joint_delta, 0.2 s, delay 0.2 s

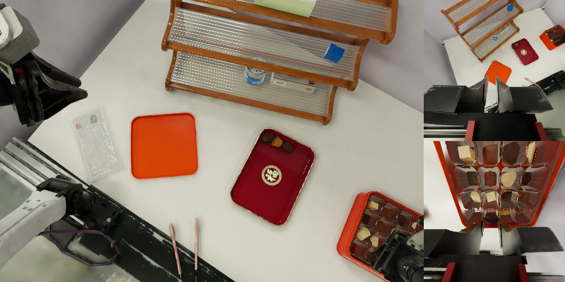R joints -18 89 55 -37 -7 -22, 287 -398 65, 35 2 -93, 5 -100 0, 31. L joints 15 54 88 -71 36 24, 207 283 372, 80 -36 -48, -40 -92 1, 20. Camera 150 -1 762, 24 14 -96, 53 -85 1

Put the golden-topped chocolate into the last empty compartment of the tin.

R503485539445501505514 L500500500500500500499
